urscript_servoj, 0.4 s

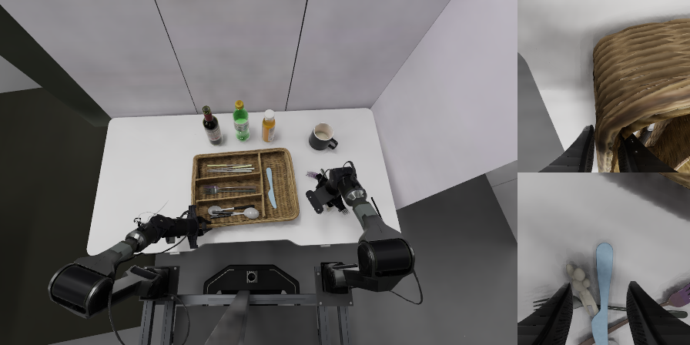R joints 6 92 -52 -2 57 -113, 260 -290 102, -3 0 -100, 88 48 -3, 38. L joints -21 81 -19 -68 28 -52, 175 140 68, 15 -52 -84, 99 7 13, 17. Camera 29 -39 1012, 35 -1 -94, -2 -100 1
servoj([0.0960, 1.6109, -0.9101, -0.0398, 0.9886, -1.9716]) # right
rq_move(157) # right
servoj([-0.3747, 1.4067, -0.3394, -1.1809, 0.4907, -0.8992]) # left
rq_move(211) # left

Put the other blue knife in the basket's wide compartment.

servoj([0.0904, 1.7225, -0.8084, -0.0488, 0.7656, -1.9643]) # right
rq_move(155) # right
rq_move(236) # left
